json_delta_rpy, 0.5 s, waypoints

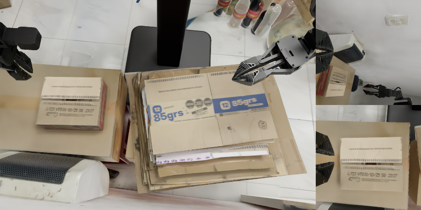R 314 -437 280, 0 0 -100, 100 9 0, 14. L 327 183 406, 44 -87 -24, -89 -45 1, 0. Camera 605 10 944, -32 -3 -95, -10 99 0

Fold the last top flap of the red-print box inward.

{"right": {"position": {"x": -1.4, "y": -0.4, "z": -1.0}, "rotation": {"roll": 0.0, "pitch": 0.0, "yaw": -0.1}}, "left": {"position": {"x": 0.0, "y": 0.0, "z": 0.1}}}
